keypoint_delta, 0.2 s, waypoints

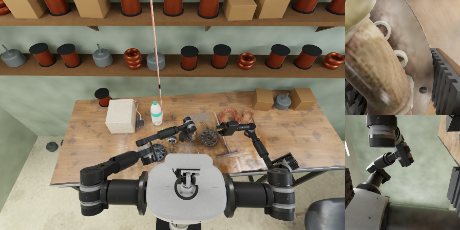R 295 1124 653, -97 -12 -19, -12 99 -2, 68. L 94 1340 704, 2 100 3, -60 4 -80, 34. Camera 1380, -1 82 57, 100 1 0

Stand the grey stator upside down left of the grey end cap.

R500500500500504500500496500 L500500500520499527480501473
